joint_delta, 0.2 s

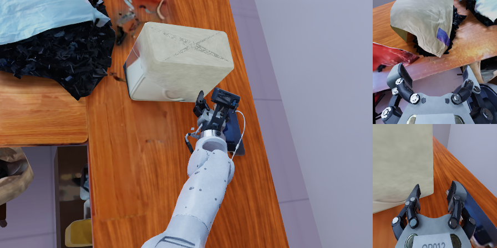R joints -67 -47 98 -31 -64 -20 -8, 533 -701 84, 91 -33 -23, -34 -94 0, 69. L joints 100 -72 -110 -118 57 -24 -62, 454 352 222, 79 -20 -58, -27 -96 -4, 126. Camera 152 -203 869, 32 -43 -84, -16 -90 40

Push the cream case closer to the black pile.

R448498522431522517527540
